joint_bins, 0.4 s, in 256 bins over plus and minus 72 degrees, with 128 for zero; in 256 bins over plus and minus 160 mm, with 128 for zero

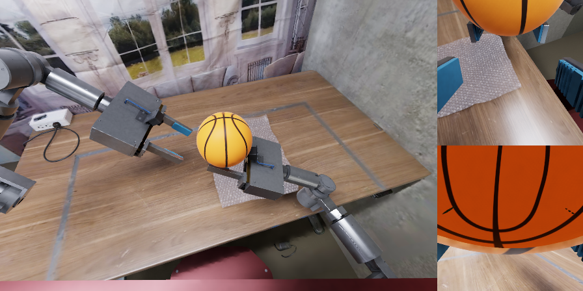R joints 114 -96 66 69 -68 58 -97, 329 10 249, 14 95 28, 99 -15 0, 74. L joints -141 -68 132 -107 -90 80 32, 339 91 274, -13 -80 -58, -99 15 1, 74. Torso joints 182. Base. Head 0 52. Camera 60 1 620, 62 1 -78, -1 -100 -1

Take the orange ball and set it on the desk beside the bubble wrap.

126 140 130 133 135 139 131 255 129 118 144 114 151 116 100 255 128 128 128 128 128 128
